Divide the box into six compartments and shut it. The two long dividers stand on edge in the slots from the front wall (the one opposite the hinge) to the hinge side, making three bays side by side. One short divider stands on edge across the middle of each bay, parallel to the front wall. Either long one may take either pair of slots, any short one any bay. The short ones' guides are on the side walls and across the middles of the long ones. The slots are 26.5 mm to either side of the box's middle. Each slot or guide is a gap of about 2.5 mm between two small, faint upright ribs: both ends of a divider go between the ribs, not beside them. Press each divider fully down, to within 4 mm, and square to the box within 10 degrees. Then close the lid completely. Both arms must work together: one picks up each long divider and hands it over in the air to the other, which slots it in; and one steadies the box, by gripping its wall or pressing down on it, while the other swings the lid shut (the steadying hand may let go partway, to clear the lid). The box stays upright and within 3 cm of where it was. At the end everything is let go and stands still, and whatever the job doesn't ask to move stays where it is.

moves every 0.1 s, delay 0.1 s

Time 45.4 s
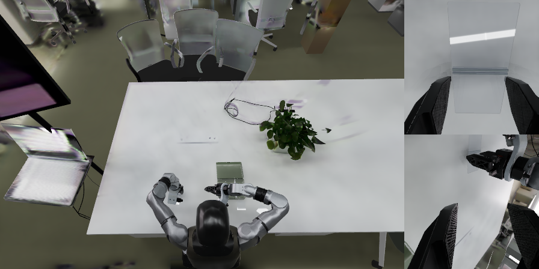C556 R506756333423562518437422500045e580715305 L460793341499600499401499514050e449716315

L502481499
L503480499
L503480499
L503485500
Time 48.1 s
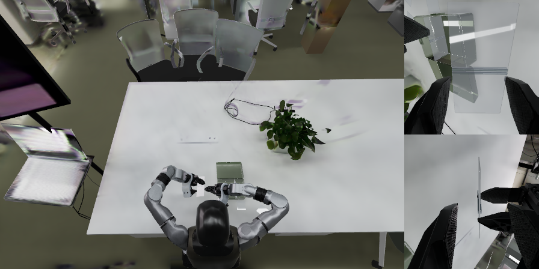C556 R506756333423562518437422500045e580715305 L497764343561579501421561510050e448709313

L502499500
hold
hold
hold
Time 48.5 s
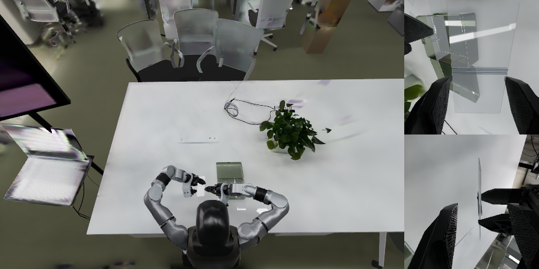C556 R506756333423562518437422500045e580715306 L497763343562579500422561510050e448709313

hold
R496505504502498501500
R493508507504495501500
R494508507504495501500
R495508505502498500482
R494508503501499500482
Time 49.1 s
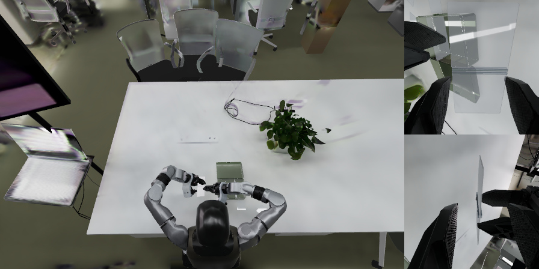C556 R503759335422560517439421495037e578717308 L497763343562579500422561510050e448709313

R493507501500500500489
R494506503
R496504502
R496505502501500499492
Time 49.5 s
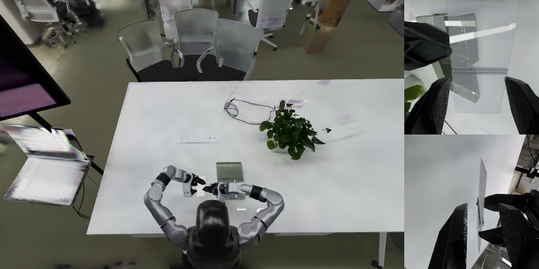C556 R501760335421559516439421495027e577719309 L497763343562579500422561510050e448709313

R496505502501500499491
R495505501501500499495
R497504501
R498503501500500500481
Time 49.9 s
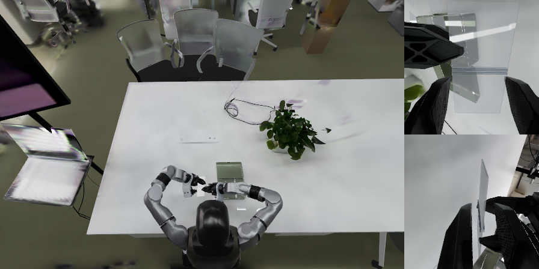C556 R500762336422560517439421495019e576720310 L497763343562579500422561510050e448709313

R499502501500500500481
R499501500500500500494
R500502499
hold
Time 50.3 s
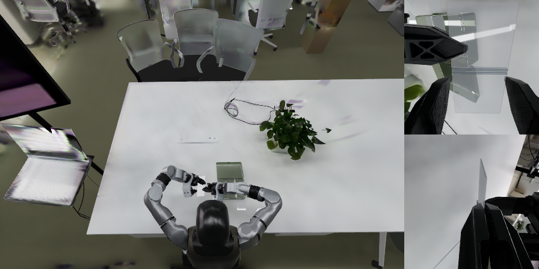C556 R499762336421559517439421495001e575720311 L497763343561579501421561510050e448709313

R501502500
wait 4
L500499500500500500517
L500499500500500500517
L499500501500500500512
R498496500
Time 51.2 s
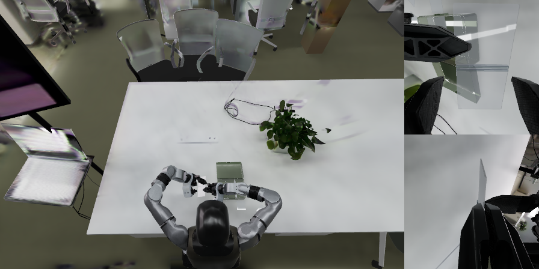C556 R500763336423561517438422496001e575720311 L498763343562578500422562510066e448709313

R498496500
R498497500
R498497500
R499498500 L496496500
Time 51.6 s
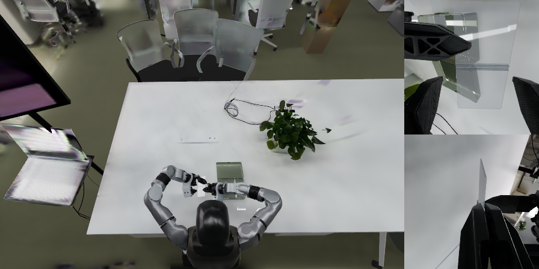C556 R500763336422560517438422495001e575720311 L497763343562578501422562510066e448709312

L492491500
L489488500
L492492500
L496496500
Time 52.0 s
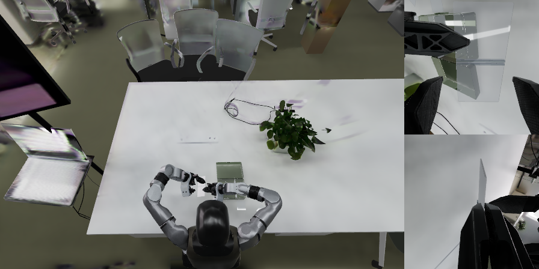C556 R500762336422560517438421495001e575720311 L495760343562579500422561510066e447708312

hold
hold
L497499506501495500500e497500498
L492499517503487500500e492502494
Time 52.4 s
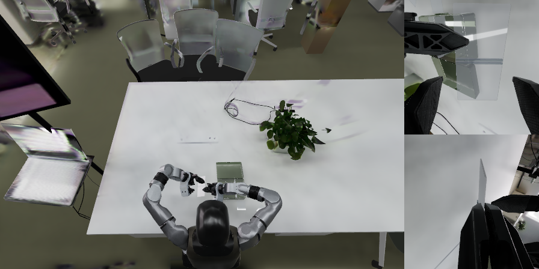C556 R500762336422560517439421495001e575720311 L494760343561579501421561510066e447708311

L491498521504484499500e491503493
L496498513502489499500e494502496
L500499505501495499500
hold
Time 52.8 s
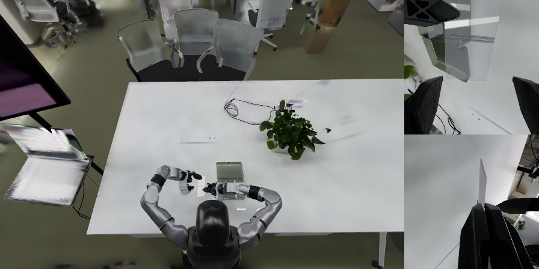C556 R500762336422560517439421495001e575720311 L491760348560579512420560501066e445708310

hold
hold
hold
R506504503497502494500
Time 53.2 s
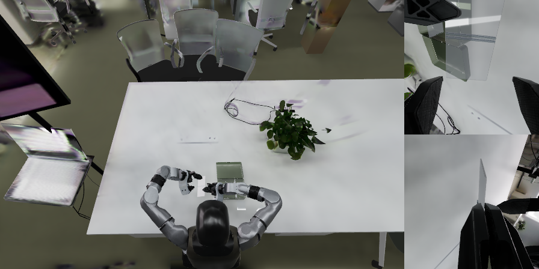C556 R500762336422560517439421495001e575720311 L492760348560579512420560501066e445708309

R511508506495504488500
R517511508493506483500
R520513507493507481500
R522511505493507481500
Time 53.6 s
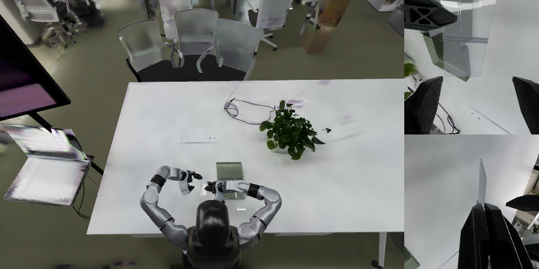C556 R504764338434573517426433502001e574717312 L492760348560579512421561500066e445708309

R523509505493506481500
R524506506493507481500
R525505505493507481500
R526502502493507481500
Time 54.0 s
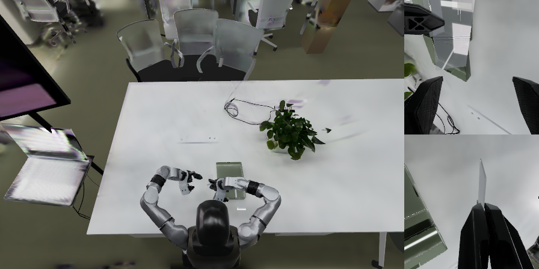C556 R512765340454587516413452511001e572713313 L492760348560579512421561500066e445708309

R527500502493508481500
R528503502493508481500
R529507502493509481500
R529508502494509481500
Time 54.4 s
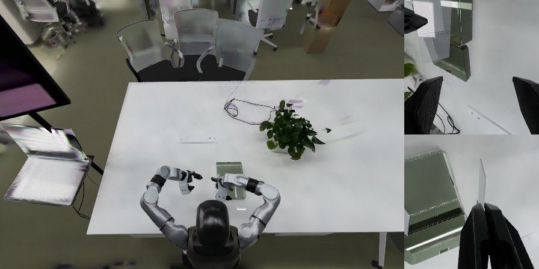C556 R521766341476596512406474521001e571710314 L492760348560579512421561500066e445708309

R528507502495508482500
R521506502496506487500
R518504502497506489500
R516502502497506489500
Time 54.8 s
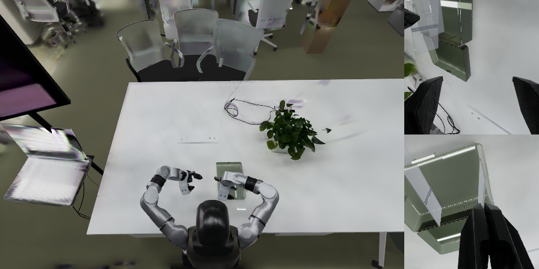C556 R528767341493599509404491528001e569709315 L492760348560579512421561500066e444708309

R515501502498505490500
R513502502498504491500
R511502502499504494500
R507504502499503497500
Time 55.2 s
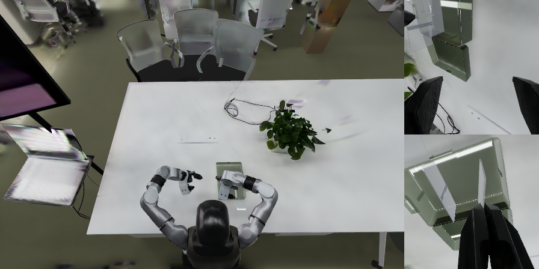C556 R532767341503600507405500531001e568709315 L492760348560579512421561500066e444708309

R504505502
R504507502
R504509501500501500500
R503508501
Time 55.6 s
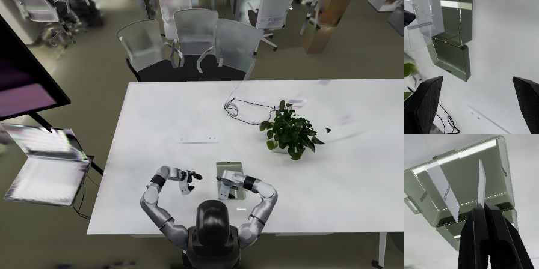C556 R532769341502600506405500532001e568709315 L492760348560579512421561500066e444708309

R503505501
R504503501
R504503500
R504503500
R504503501
R503502501
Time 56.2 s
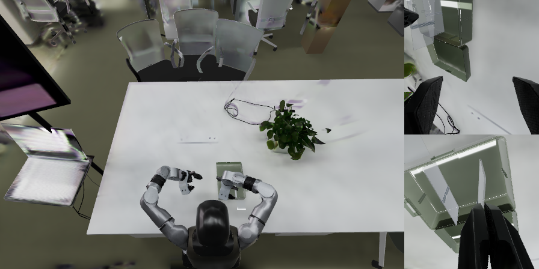C556 R532770341502600506405500532001e568709315 L492760348560579512421561500066e444708309

R502501501
hold
hold
hold
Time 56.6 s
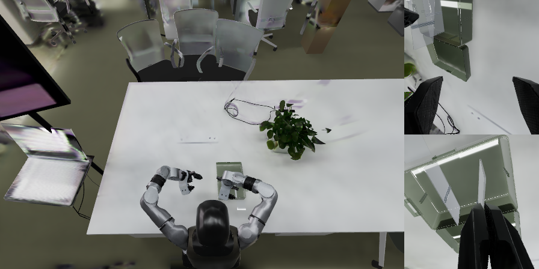C556 R533770342503600506406501533001e568710315 L492760348560579512421561500066e444708309

hold
R500506497501499500500
R500511494
R500514495
R500512498
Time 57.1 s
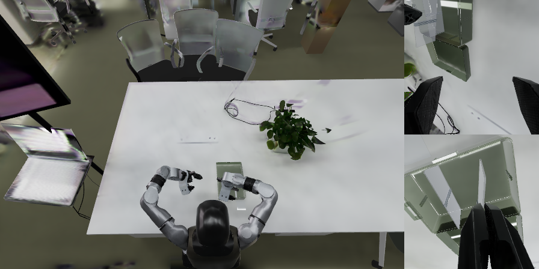C556 R533773340503600507405501532001e569711315 L492760348560579512421561500066e444708309

R499510500
R498509500
R499506500
R500505500501497500500
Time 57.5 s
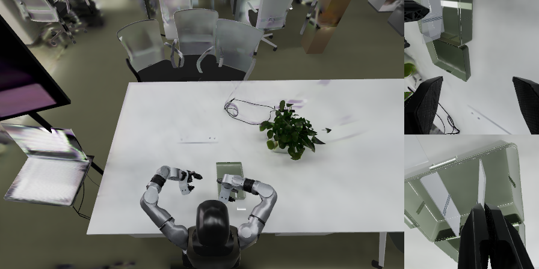C556 R533776340503600507405501532001e568712316 L492760348560579512421561500066e444708309

R500504500500495500500
R501503499500488500500
R502501498500481500500
R503501498500477500500
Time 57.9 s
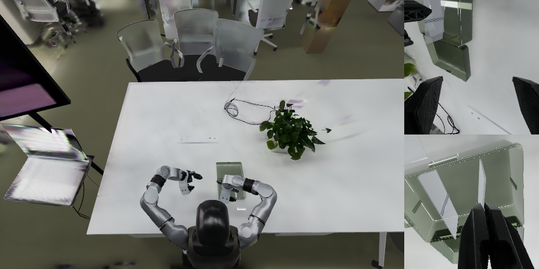C556 R533777340502600508402500521001e569713316 L492760348560579512421561500066e444708309

R505501499500476499500
R503500499500484499500
R502499500500492499500
R500498500
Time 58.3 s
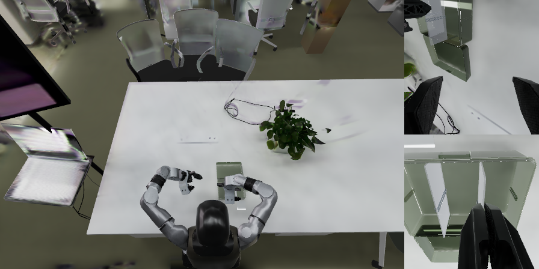C556 R535778340501600508400501501001e569713315 L492760348560579512421561500066e444708309

R500498501
R499498501
R499498500
R499498500
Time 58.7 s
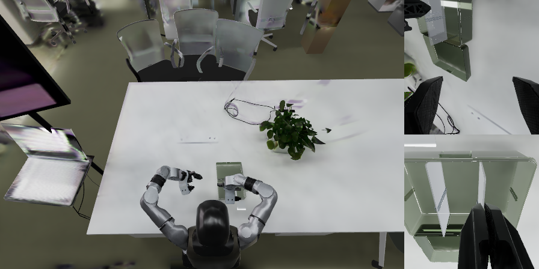C556 R535778340501600508400501501001e569712315 L492760348560579512421561500066e444708309

hold
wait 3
R499500500499500501500
R498500501498499501500
R498502500
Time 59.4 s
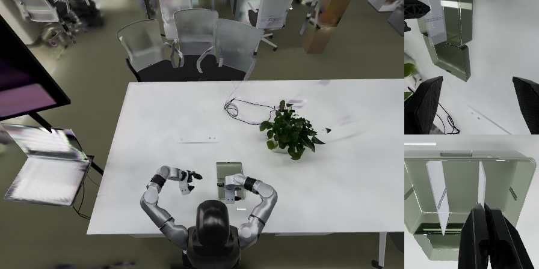C556 R535777340501600507400501500001e569712315 L492760348560579512421561500066e444708309

R498503500
R499504499
R499506499
R500507500
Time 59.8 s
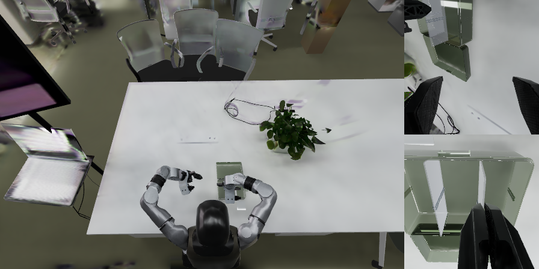C556 R534778340500600507400500499001e568712316 L492760348560579512421561500066e444708309

R500507500
R501506500
R500504499
R500503499
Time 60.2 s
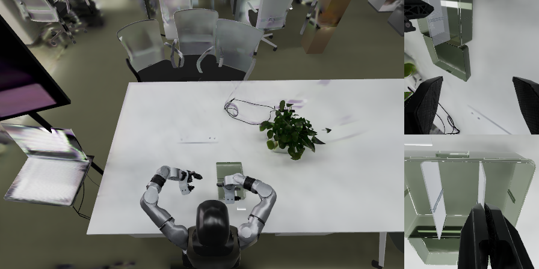C556 R534779340500600507400500499001e568713316 L492760348560579512421561500066e444708309

R501503499
R501503499
R500503499
R500503499
R500503499
R501502499
hold
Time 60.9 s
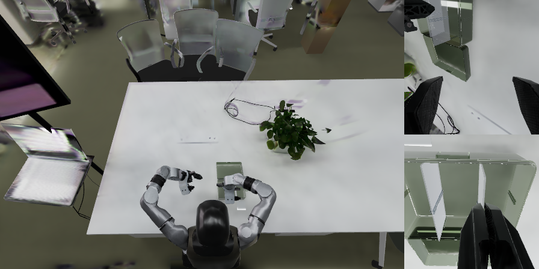C556 R534780340500600506400500499001e568713316 L492760348560579512421561500066e444708309

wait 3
R501500500499501500500
R501501500499502500500
hold
hold
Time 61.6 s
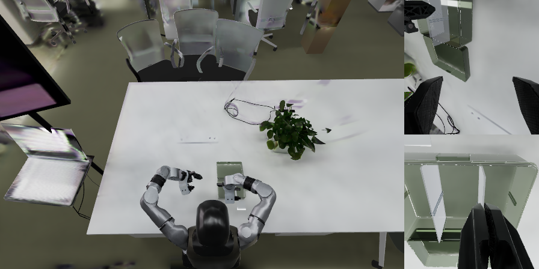C556 R534780340500600506400500500001e568714316 L492760348560579512421561500066e444708309

R500501499499501500500
R499500501500502500500
hold
R500501501
